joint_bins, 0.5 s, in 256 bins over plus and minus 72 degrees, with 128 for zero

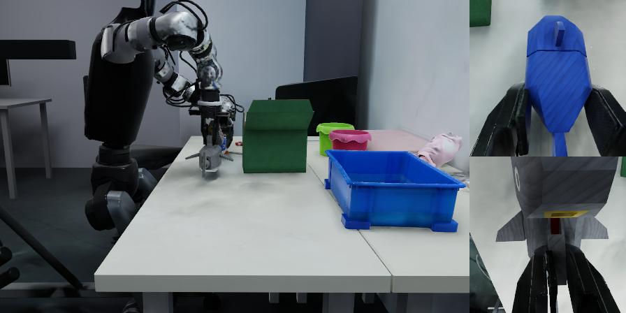R joints -104 -51 95 -22 76 68 16, 219 -94 94, -1 3 -100, 100 -7 -2, 12. L joints -34 55 -42 34 -30 -27 -74, 230 145 42, -6 -81 -59, -100 6 1, 41. Camera 307 -1138 272, -2 98 -20, 100 2 0

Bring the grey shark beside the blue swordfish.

132 143 125 138 137 131 115 0 128 128 128 128 128 128 128 90
